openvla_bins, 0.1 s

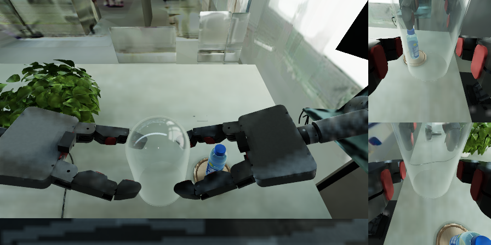R -5 113 479, -90 28 33, 1 -75 67, 106. L -124 111 474, 90 27 33, 2 75 -66, 106. Base. Head 0 49. Camera 747, 0 -66 -75

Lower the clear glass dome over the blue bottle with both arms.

140 115 123 127 129 131 254 141 114 124 128 129 130 255 128 128 128 128 128
